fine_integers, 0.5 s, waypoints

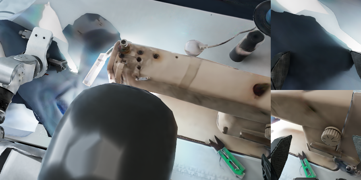R 162 -280 195, 88 37 -28, 38 -93 -5, 82. L 317 302 35, 59 5 -80, -2 -100 -8, 82. Camera -6 -28 763, 37 10 -92, 26 -97 0
16238,-27979,19453,-22835,-4057,-16983,8220,31739,30182,3532,-29197,651,-9562,8220

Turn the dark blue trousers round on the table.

16238,-27962,19473,-22827,-4069,-16989,8220,28805,30127,1327,-30136,5020,-7703,8220
